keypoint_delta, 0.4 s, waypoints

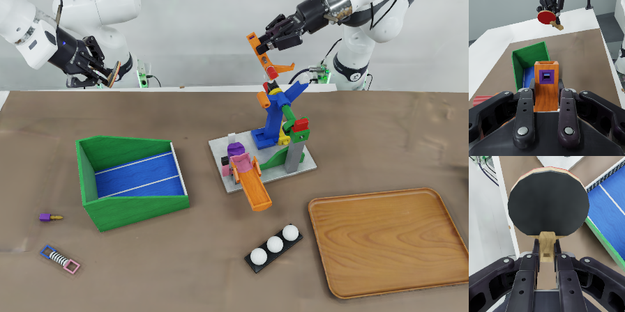R -297 631 675, 51 84 21, -23 36 -90, 18. L 75 568 728, -86 43 -29, -19 26 95, 31. Camera 896, 2 82 58, 100 -2 0

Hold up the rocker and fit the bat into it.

R612441542567436478589414507 L499500499506493471494508529
